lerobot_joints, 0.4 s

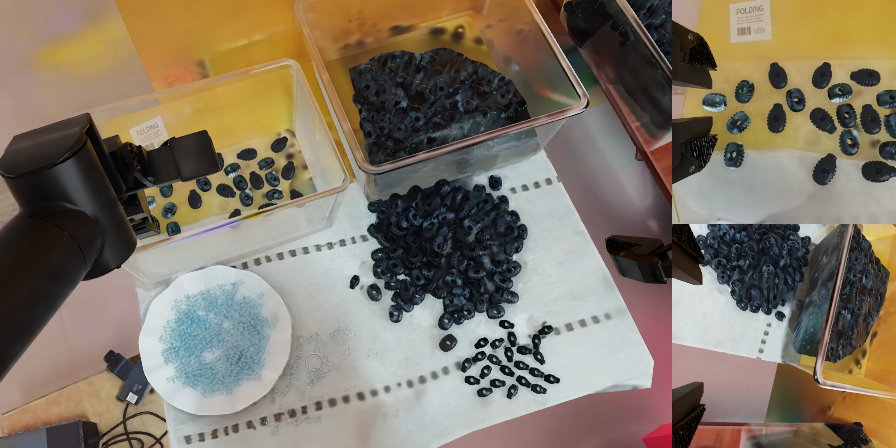R joints -37 -110 73 -138 -92 12 -23, 327 -375 175, 57 8 -82, 19 -98 4, 82. L joints -77 15 -110 -49 23 26 -37, 623 146 30, 30 -7 -95, -95 4 -30, 26. Camera 172 46 879, 35 -14 -92, -37 -93 0
{"right_j1.pos": -36.8, "right_j2.pos": -109.8, "right_j3.pos": 73.1, "right_j4.pos": -138.3, "right_j5.pos": -91.5, "right_j6.pos": 12.3, "right_j7.pos": -23.0, "right_grip.pos": 100, "left_j1.pos": -76.7, "left_j2.pos": 15.0, "left_j3.pos": -109.5, "left_j4.pos": -48.6, "left_j5.pos": 22.7, "left_j6.pos": 26.5, "left_j7.pos": -36.9, "left_grip.pos": 31}

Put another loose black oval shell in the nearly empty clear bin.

{"right_j1.pos": -36.8, "right_j2.pos": -109.8, "right_j3.pos": 73.1, "right_j4.pos": -138.3, "right_j5.pos": -91.5, "right_j6.pos": 12.3, "right_j7.pos": -23.0, "right_grip.pos": 100, "left_j1.pos": -79.5, "left_j2.pos": 18.1, "left_j3.pos": -109.3, "left_j4.pos": -56.2, "left_j5.pos": 23.4, "left_j6.pos": 30.8, "left_j7.pos": -36.9, "left_grip.pos": 32}
